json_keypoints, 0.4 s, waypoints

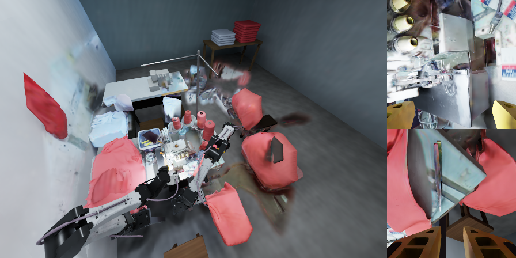R 248 -523 122, -22 18 -96, -74 -67 4, 19. L 185 -91 191, 59 -41 -69, -75 3 -66, 67. Camera -83 -173 976, 57 -20 -80, -32 -95 0
{"right": {"points": [273.7, -544.6, 237.6, 262.3, -510.5, 121.5, 233.5, -536.5, 123.2]}, "left": {"points": [114.0, -41.3, 274.3, 152.0, -89.6, 162.5, 217.4, -92.3, 219.6]}}

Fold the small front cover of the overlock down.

{"right": {"points": [273.6, -544.3, 237.7, 262.7, -510.4, 121.4, 233.0, -536.5, 123.2]}, "left": {"points": [116.5, -83.5, 224.5, 165.6, -118.7, 112.3, 220.7, -137.7, 175.1]}}
